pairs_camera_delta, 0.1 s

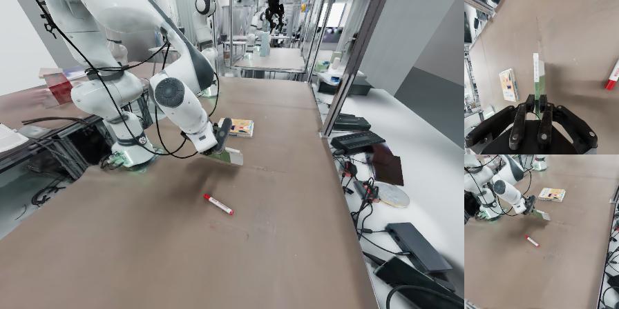R -71 -35 698, 18 29 94, -31 93 -22, 10. Camera 580, 0 -77 -64

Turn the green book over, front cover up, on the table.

position x=-16 y=+16 z=+1 rotation rx=+9.8 ry=+5.3 rz=-3.1 grip=-10
